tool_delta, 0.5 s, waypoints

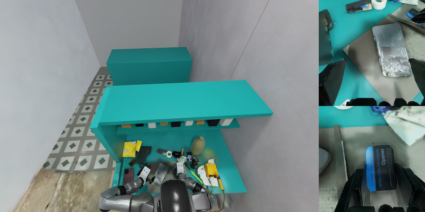R 143 1118 316, -6 77 64, 100 2 6, 36. L -77 1010 260, 45 68 58, 79 -1 -61, 81. Camera 1131, 0 74 67, 100 1 0

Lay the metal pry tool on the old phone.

R516505478497499498489 L516455476496500505501
